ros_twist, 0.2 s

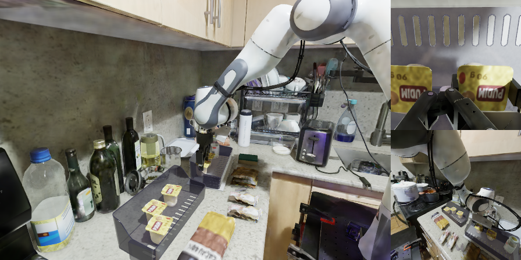R 617 -130 57, 2 -2 -100, -24 97 -2, 60. Camera 200 578 487, 52 -80 -31, -84 -55 1

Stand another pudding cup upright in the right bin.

twist: {linear: {x: -0.005, y: 0.001, z: -0.005}, angular: {x: 0.00, y: 0.03, z: 0.01}}
gripper: {position: 0.072}
